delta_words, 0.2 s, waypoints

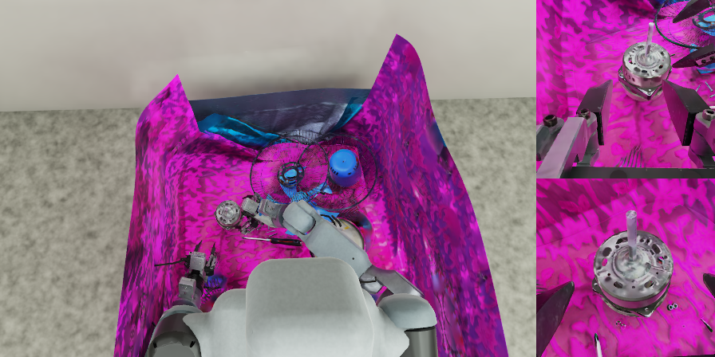R -106 1448 351, -67 70 23, 32 0 95, 101. L -194 1368 227, 14 55 82, 98 0 -17, 40. Camera 1583, 0 95 31, 100 0 0

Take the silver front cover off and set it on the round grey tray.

R left 11 down 21 away 3 tipright 1 L tipaway 0 close 1
